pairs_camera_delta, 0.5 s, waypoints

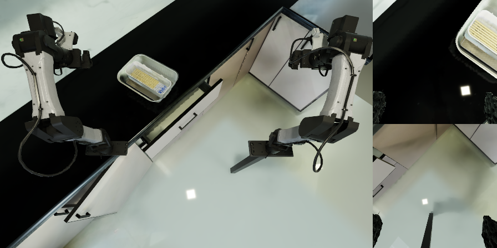R 467 -242 795, -1 -9 100, 100 3 1, 94. L -430 -243 788, 0 -9 100, 100 0 0, 94. Camera 1358, 0 -36 -93

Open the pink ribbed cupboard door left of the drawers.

R: position x=-51 y=+7 z=+37 rotation rx=+1.0 ry=+2.2 rz=-12.9 grip=-8 | L: position x=-47 y=+55 z=+7 rotation rx=-1.7 ry=+3.6 rz=-19.4 grip=-5
